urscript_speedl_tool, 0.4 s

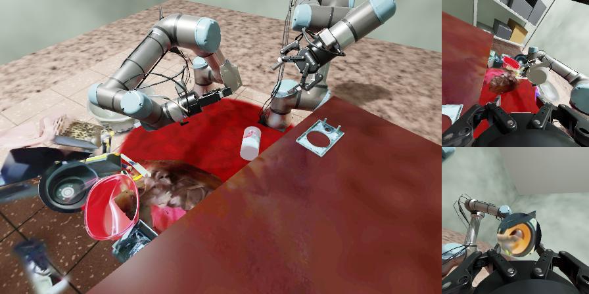R 35 407 612, 93 -34 13, -5 -47 -88, 85. L 188 378 613, -76 64 -12, -50 -46 73, 87. Camera 822, 0 75 66, 100 0 0

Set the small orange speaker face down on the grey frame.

speedl(in_tool([0.000, 0.000, 0.000, 0.00, 0.00, 0.00]), a=5) # right
rq_move(124) # right
speedl(in_tool([0.036, 0.077, 0.110, -0.23, 0.31, -0.01]), a=5) # left
rq_move(0) # left
